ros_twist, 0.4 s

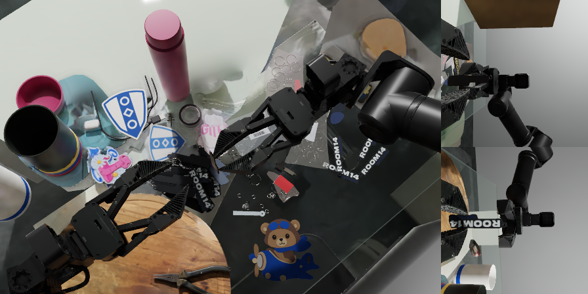R 335 -86 232, 7 100 -6, 100 -7 -3, 19. L 350 -12 272, -1 -100 0, -100 1 0, 42. Camera 183 33 976, 22 -17 -96, -61 -79 0

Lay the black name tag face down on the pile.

right_twist: {linear: {x: 0.004, y: 0.027, z: 0.010}, angular: {x: 0.11, y: -0.06, z: 0.07}}
right_gripper: {position: 0.007}
left_twist: {linear: {x: -0.007, y: -0.015, z: 0.007}, angular: {x: -0.01, y: -0.01, z: -0.08}}
left_gripper: {position: 0.042}
